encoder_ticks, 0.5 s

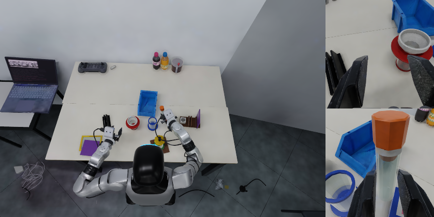R joints -41 -34 16 -12 38 51 1, 400 -64 139, 79 48 -39, 55 -83 9, 24. L joints 12 64 10 -34 -66 22 11, 299 212 137, 91 -22 -35, -24 -97 0, 47. Camera -102 -35 1129, 48 -2 -88, 0 -100 2
1584,1666,2233,1906,2483,2627,2061,24,2188,2776,2157,1656,1293,2304,2168,47

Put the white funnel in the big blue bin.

1749,1695,2133,1887,2415,2502,2003,0,2194,2776,2151,1648,1296,2306,2171,48
